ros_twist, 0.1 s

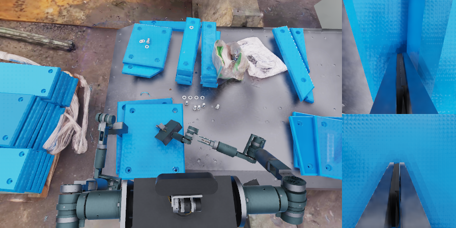R 426 105 128, 50 57 -65, 73 -68 -3, 0. L 394 345 96, -6 -18 -98, -2 -98 19, 0. Camera 27 42 1396, 36 -2 -93, -3 -100 1

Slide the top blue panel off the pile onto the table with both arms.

right_twist: {linear: {x: -0.001, y: -0.030, z: 0.002}, angular: {x: 0.00, y: 0.00, z: 0.00}}
right_gripper: {position: 0.000}
left_twist: {linear: {x: 0.005, y: -0.028, z: -0.001}, angular: {x: 0.00, y: 0.00, z: -0.02}}
left_gripper: {position: 0.000}
